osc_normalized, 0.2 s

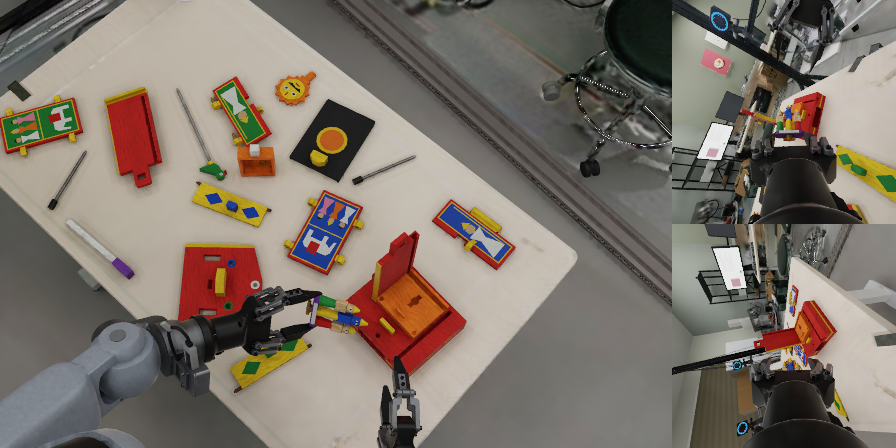R 370 167 157, 59 75 -29, -31 -12 -94, 79. L 359 323 128, 88 -31 -36, -45 -33 -83, 59. Camera 106 -6 1335, 28 31 -91, 74 -67 0

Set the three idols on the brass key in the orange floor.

[0.000, 0.000, 0.000, 0.000, 0.000, 0.000, -0.73, 0.067, -0.243, 0.038, 0.149, -0.152, -0.118, 0.01]
